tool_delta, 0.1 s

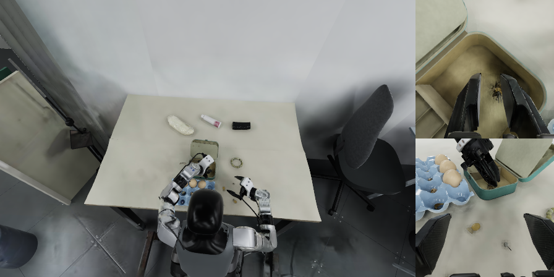R 145 1046 425, -81 31 50, 53 0 85, 82. L 28 1091 534, 54 74 40, 60 -1 -80, 21. Camera 1119, 1 83 56, 100 -1 0

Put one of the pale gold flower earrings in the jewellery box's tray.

R500500500 L519500476500499501499
